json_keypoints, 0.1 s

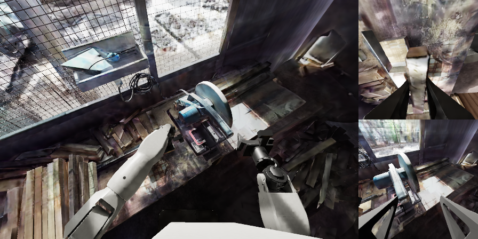R 452 -247 360, 94 1 -35, 0 -100 -1, 89. L 476 153 131, -5 14 -99, -93 -38 -1, 31. Base. Camera 159 57 949, 54 1 -84, 0 -100 -1
{"right": {"points": [339.8, -247.8, 401.2, 452.1, -192.5, 359.9, 452.6, -301.6, 359.3]}, "left": {"points": [482.0, 137.0, 249.7, 452.4, 143.8, 130.9, 499.6, 163.0, 131.1]}, "base": [0.0, 0.0, 0.000]}

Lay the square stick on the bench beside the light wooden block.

{"left": {"points": [471.0, 124.6, 218.6, 454.4, 136.3, 99.9, 472.6, 144.5, 99.9]}}
